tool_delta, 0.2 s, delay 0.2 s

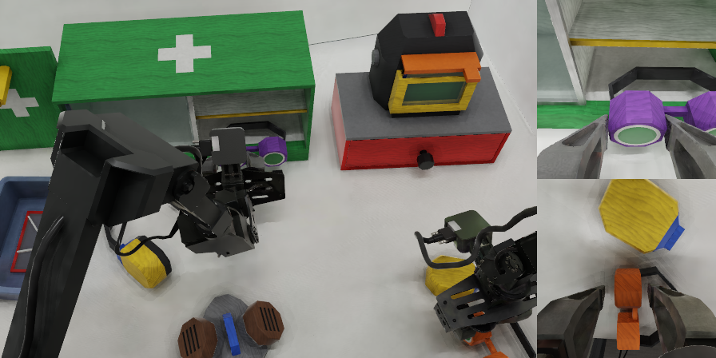R 288 792 282, 0 100 0, 95 0 31, 49. L -58 761 541, -8 41 91, 100 1 8, 44. Camera 826, 0 83 55, 100 0 0

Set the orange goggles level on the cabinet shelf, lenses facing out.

R501500504500500500501 L519500541500501500456
